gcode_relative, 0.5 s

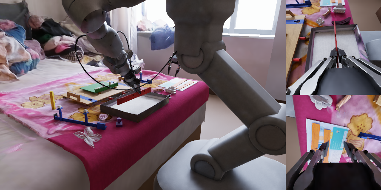R 333 -348 85, 21 9 -97, 94 24 23, 50. L 279 68 75, 6 -61 -79, -100 -9 0, 4. Camera -461 948 466, 59 -73 -33, -78 -63 0

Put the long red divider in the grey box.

T1 G91 G1 X-7.6 Y-52.8 Z-4.8 A-2.1 B6.3 C-3.9 S50.5
T2 G91 G1 X-0.3 Y0.0 Z0.0 A0.0 B0.0 C0.0 S0.0
